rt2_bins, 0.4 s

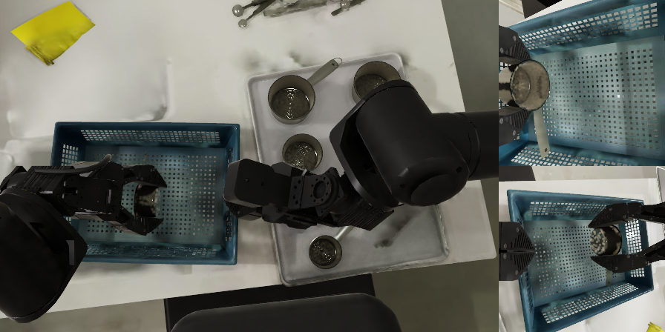R 254 32 133, 11 56 -82, 96 -27 -5, 0. L 271 167 115, -5 -35 -93, 98 -19 2, 52. Camera 163 -6 862, 20 1 -98, -12 -99 -4

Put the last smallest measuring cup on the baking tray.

0 132 123 133 125 140 127 224 130 122 131 130 122 115 228
